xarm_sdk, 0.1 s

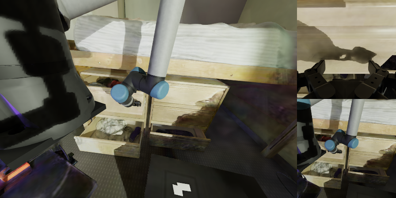R 439 99 -550, 70 23 -68, 31 -95 0, 85. Camera -62 -218 -172, 82 31 -48, 39 -92 7
arm.set_servo_cartesian([439.3, 98.9, -550.5, -179.8, -47.5, 17.7])
arm.set_gripper_position(850)

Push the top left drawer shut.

arm.set_servo_cartesian([454.3, 105.3, -557.7, -179.5, -49.6, 17.5])
